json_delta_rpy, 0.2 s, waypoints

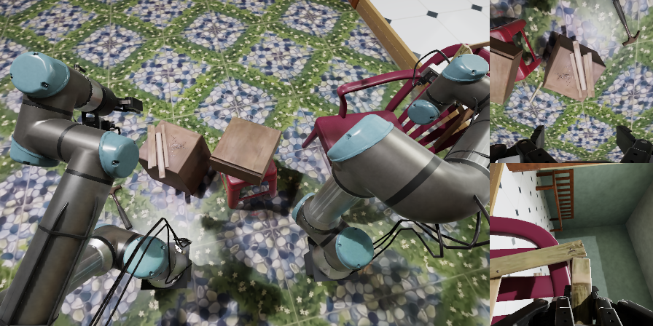R 513 -739 703, 61 -79 2, -10 -5 99, 25. L 379 362 677, 49 -1 -87, 1 100 -1, 87. Camera -114 32 1247, 47 -3 -88, -4 -100 1

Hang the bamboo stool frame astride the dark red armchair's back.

{"right": {"position": {"x": -0.1, "y": -1.2, "z": -4.9}, "rotation": {"roll": 0.1, "pitch": 0.0, "yaw": -0.1}, "grip": 0.00}}
